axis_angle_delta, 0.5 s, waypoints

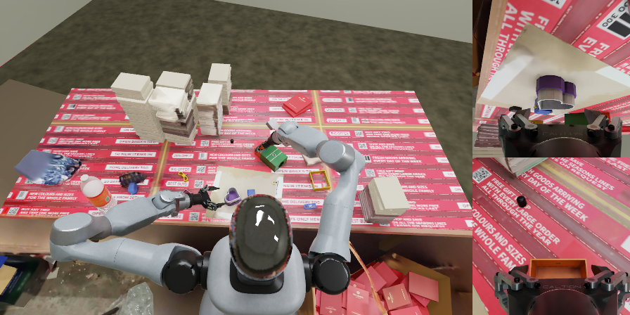R 707 -60 40, 36 34 -87, 68 -73 0, 100. L 391 137 66, 39 -77 -51, 89 45 0, 85. Camera -154 36 1192, 56 3 -83, 3 -100 -2

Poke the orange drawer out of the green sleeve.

right position: 0.0 0.1 -1.1; rotation: -0.82 -0.57 0.01 0.1; gripper: 10.1
left position: 0.0 0.0 0.0; gripper: 8.5
